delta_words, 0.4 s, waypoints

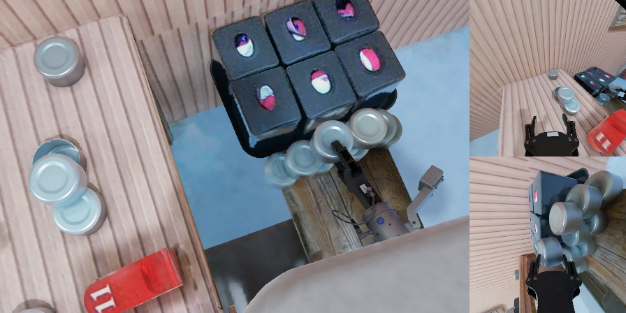R 210 975 237, -41 38 83, 17 93 -33, 56. L -386 677 9, 1 57 82, 100 3 -4, 70. Camera 862, 0 97 24, 100 0 0

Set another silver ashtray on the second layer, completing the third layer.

R left 4 down 26 away 6 tipaway 0 close 41
